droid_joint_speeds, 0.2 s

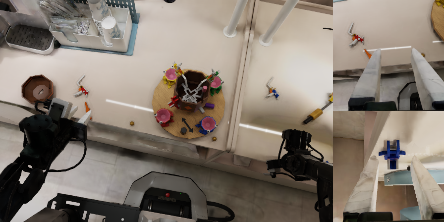R joints 0 120 -47 4 -38 -110, 320 -444 25, 15 -62 -77, 97 24 0, 38. L joints -2 77 -37 -6 -5 3, 322 302 221, 78 -11 -61, -14 -99 0, 39. Camera 164 24 935, 27 5 -96, 17 -99 0

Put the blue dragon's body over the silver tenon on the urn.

[-0.12, 0.12, 0.08, -0.30, 0.03, -0.15, 0.62, 0.00, 0.00, 0.00, 0.00, 0.00, 0.00, 0.59]
